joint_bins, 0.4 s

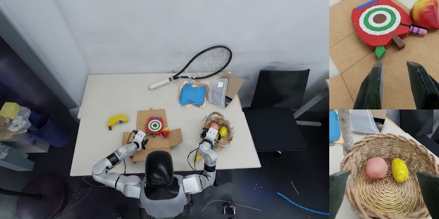R joints -24 -31 -34 -35 76 72 -67, 302 -318 157, 75 -53 -38, -56 -83 5, 73. L joints -61 81 -59 -26 -88 27 14, 313 92 84, 62 -47 -62, -60 -80 0, 25. Camera -118 -13 1174, 50 -2 -86, -5 -100 -1

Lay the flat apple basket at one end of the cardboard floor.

128 128 128 128 128 128 128 229 125 71 141 142 88 142 222 96
